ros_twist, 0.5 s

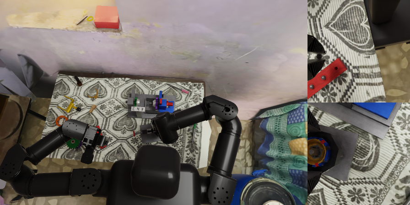R 287 -18 88, 0 0 -100, -88 -47 0, 67. L 187 300 82, 0 -6 -100, 21 98 -6, 9. Camera 68 15 1243, 32 1 -95, 6 -100 1

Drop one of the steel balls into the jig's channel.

right_twist: {linear: {x: 0.000, y: 0.000, z: 0.000}, angular: {x: 0.00, y: 0.00, z: 0.00}}
right_gripper: {position: 0.066}
left_twist: {linear: {x: 0.042, y: -0.128, z: 0.055}, angular: {x: -0.22, y: -0.07, z: -0.04}}
left_gripper: {position: 0.004}
